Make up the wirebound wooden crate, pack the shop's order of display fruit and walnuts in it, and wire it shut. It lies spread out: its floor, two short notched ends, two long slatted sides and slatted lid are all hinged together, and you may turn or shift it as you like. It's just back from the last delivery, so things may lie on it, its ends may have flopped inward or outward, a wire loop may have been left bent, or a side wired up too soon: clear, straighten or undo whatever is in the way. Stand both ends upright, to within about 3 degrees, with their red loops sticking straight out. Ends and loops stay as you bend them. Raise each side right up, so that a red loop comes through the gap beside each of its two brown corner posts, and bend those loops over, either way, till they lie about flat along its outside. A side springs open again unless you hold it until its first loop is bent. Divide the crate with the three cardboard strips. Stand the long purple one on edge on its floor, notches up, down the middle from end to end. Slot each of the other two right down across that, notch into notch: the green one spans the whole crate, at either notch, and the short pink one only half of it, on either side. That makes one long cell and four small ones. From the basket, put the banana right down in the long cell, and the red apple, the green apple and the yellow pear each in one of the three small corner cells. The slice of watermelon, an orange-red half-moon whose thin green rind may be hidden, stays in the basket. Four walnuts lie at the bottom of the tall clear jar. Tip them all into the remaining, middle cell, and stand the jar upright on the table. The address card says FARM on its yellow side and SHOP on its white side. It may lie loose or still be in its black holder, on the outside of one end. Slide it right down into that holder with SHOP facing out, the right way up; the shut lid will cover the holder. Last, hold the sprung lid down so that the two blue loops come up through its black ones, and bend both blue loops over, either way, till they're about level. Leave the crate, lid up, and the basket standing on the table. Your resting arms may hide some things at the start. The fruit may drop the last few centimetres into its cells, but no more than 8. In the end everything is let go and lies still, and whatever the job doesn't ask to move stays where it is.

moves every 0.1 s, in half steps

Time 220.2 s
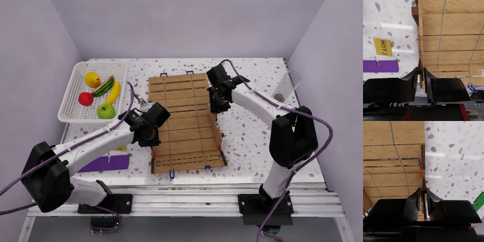C560 R541693372498591542600499508017 L473693335496591542600501509017

R500492513503506497500 L497496531504506502500
R504492515504508499500 L498498538504510502500
R507492515504510499500 L498500541504510502500
R509492514504510499500 L500500537504510499500
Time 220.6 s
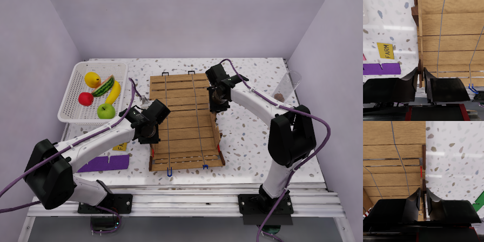C560 R541693372499591541600499505016 L472693338495591542600504505016

R512494514506510498500 L503500534505508496500
R514494514506510498500 L503500534503508495500
R517496514506510498500 L506500535503508495500
R517496514506508495500 L507500530503508495500
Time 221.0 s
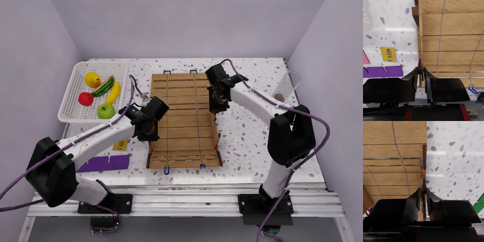C560 R540693372499591541600501502016 L471693341495591542600505502016

R516496513506508495500 L509500529504508492500
R519496513506508495500 L512500529504508492500
R519496513506506495490 L512500527504506492490
R519496513505506493490 L514500522504506492490
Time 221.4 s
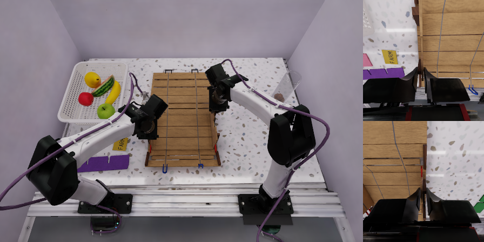C560 R540693372499591541600501500016 L470693343495591542600506499016

R519496513505504493490 L514500520504504489490
R519496513505504493490 L514498520504504489490
R519496513505504493490 L515498518504504489490
R519496513506504492490 L515500518504504489490
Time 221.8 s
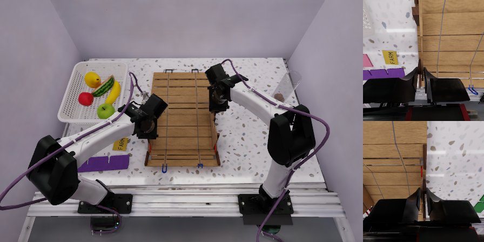C560 R540693372499591541600501499016 L470693343495591542600506499016

R519496513506502492490 L517500517504502489490
R519496513506502492490 L517500517504502489490
R519496513506502492490 L517498517504502489490
R519496513505502493490 L516498516504502489490
R519496513505502493490 L517500517504502489490
R519496513506502492490 L517500517504502489490
R519496513506502492490 L516500516504502489490
R519496513506502492490 L517498517504502489490
R519496513506502492490 L517500517504502489490
R519496513506502492490 L517498517504502489490
R519496513506502492490 L517498517504502489490
R519496513506502492490 L517498517504502489490
R519496513506502492490 L517498517504502489490
R519496513505502493490 L517498517504502489490
R519496513506502492490 L516498516504502489490
R519496513506502492490 L517498514504502492490
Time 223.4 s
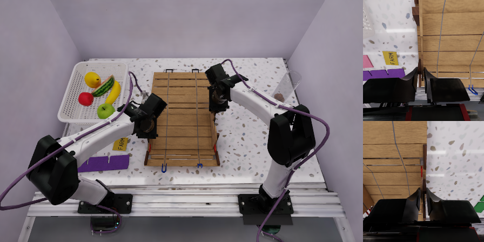C560 R540693372499591541600501499016 L470693343496591542600506498016

R519496513506502492490 L517500511504502492490
R519496513505502493490 L517498511504502492490
R519496513505502493490 L517498511504502492490
R519496513506502492490 L517498511504502492490
R519496513506502492490 L517498511504502492490
R519496513506502492490 L517498511504502492490
R519496513506502492490 L517498511504500492490
R519496513505502493490 L516498513505500493490
R517496511505502493490 L512498511504500492490
R515496511506502492490 L511498509505500490490
R512496508506502492490 L506498508504500489490
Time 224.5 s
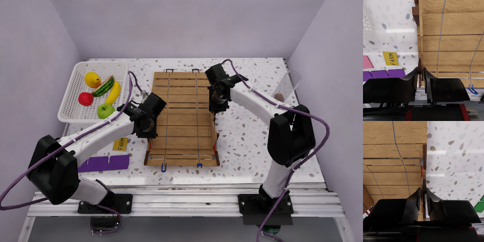C560 R540693373499591541600501498016 L470693344496591542600505498016

R508498506506500492490 L501500504505498488490
R507496505505500493490 L497500500504498486490
R504496505505500493490 L493500495504496486490
R503498503505500493490 L493500495504496486490
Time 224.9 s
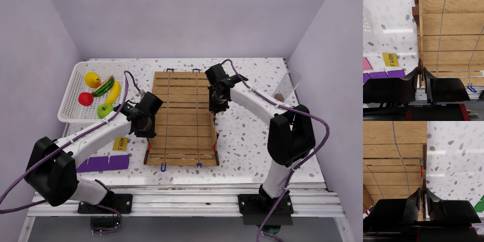C560 R540693373500591541600501498016 L469693344499591542600502497016

R501496502506500492490 L494500492504496489490
R503496503505500493490 L496500493504496492490
R504498502503500495490 L499500493503496495490
R504498502 L499500493503496495490
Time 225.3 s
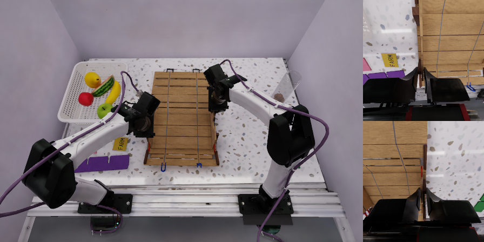C560 R540693373501591542600500497016 L468693345502591542600499497016

R504498502 L499500493503496495490
R504498502 L499500493503496495490
R504498502 L498500494503496495490
R504498502 L498500494503496495490
R504498502 L498500494505496496490
R504498502 L498500494505496496490
R504498502 L498500494505496496490
R504498502 L498500494503496495490
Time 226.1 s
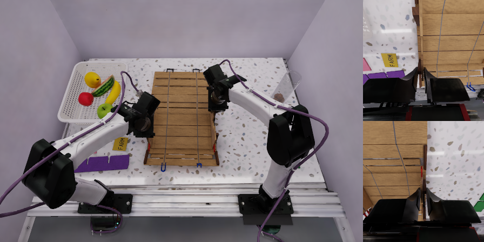C560 R540693373502590543600499498016 L468693345502591542600499497016

R504498502 L499500493503496495490
R504498502 L499500493
R504498502 L498500494
R504498502 L498500494
R504498502 L498500494
R504498502 L498500494
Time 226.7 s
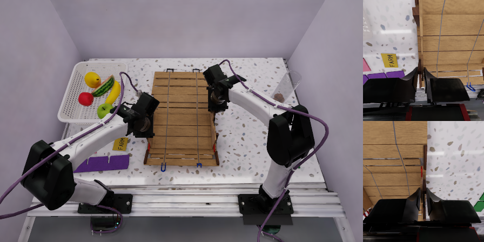C560 R540693373502590543600499498016 L468693345502590543600499497016

R504498502 L498500494
R504498502 L499500493
R504498502 L499500493
R504498502 L499500493
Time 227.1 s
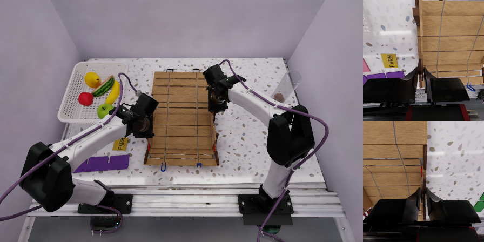C560 R540693373502590543600499498016 L468693345503589545600498497016

L499500493
L499500493
L499500493
L499500493
R500498500502498499525 L499500493497498500525
R500498500502498499525 L500500494497496500525
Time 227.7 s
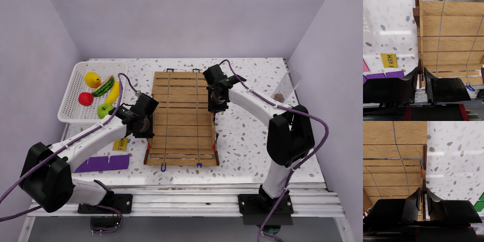C560 R540692373503590544600498497027 L469693345505589545600495498027

R500498500502500499522 L498500494498498501522
R495500494 L488508489494500508500
R492502491497498505500 L484514484491502511500
R489502491495498507500 L480516483489502512500
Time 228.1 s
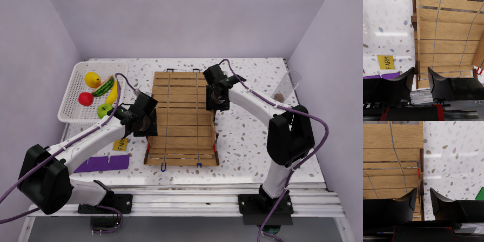C560 R542692374506589546600495497039 L471691346508587548600491500040

R488502489494498508500 L482516481489504515500
R490502488494498508500 L482516481489504515500
R490504488494498508500 L482516481489504515500
R488502489494498508500 L479516481489504515500
R487500488494498508500 L479514481489504515500
R487492488494498508500 L479506481489504515500
R487482488494498508500 L480496483489504515500
R490466488494498508500 L479480481489504515500
R491452486494498508500 L479466481489504515500
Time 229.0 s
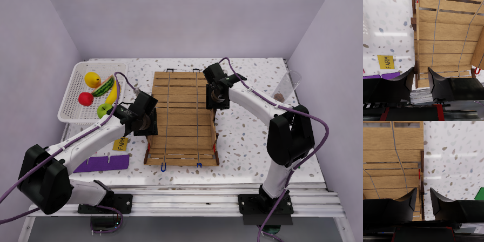C560 R541690375506588546600495497039 L471689347508587548600491501040

R509450474491498508500 L472462476486498514500
R527450461488500505500 L468462472485492513500
R550458445485500504500 L460474465482482513500
R571454438487502506500 L452486459478476514500
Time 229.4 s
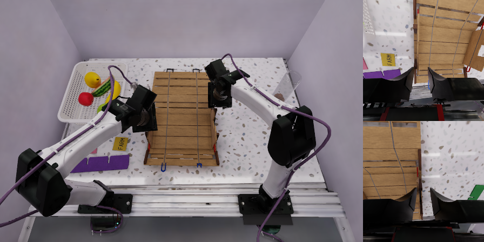C560 R544686374507589544600493497040 L471682346508587549599488505040

R576454436488502507500 L448498457475474513500
R583466428485502507500 L444502458476470515500
R576482426482500507500 L441504461478468514500
R573494423481498508500 L440504459478466514500
